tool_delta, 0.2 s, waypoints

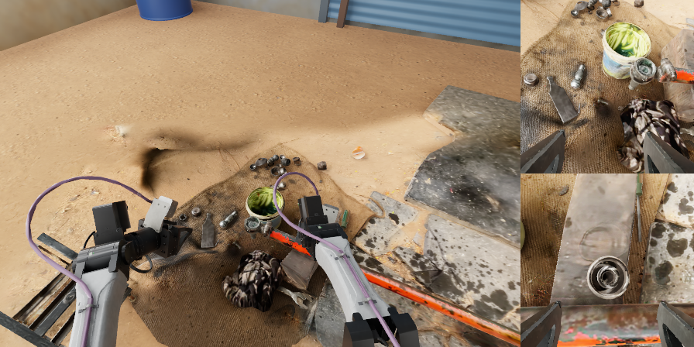R 165 722 414, 25 84 49, 90 -1 -43, 64. L -219 601 375, 46 59 67, 88 -16 -46, 50. Camera 925, -1 73 69, 100 2 0

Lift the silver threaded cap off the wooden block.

R501501527500500500500 L500500500501500500499
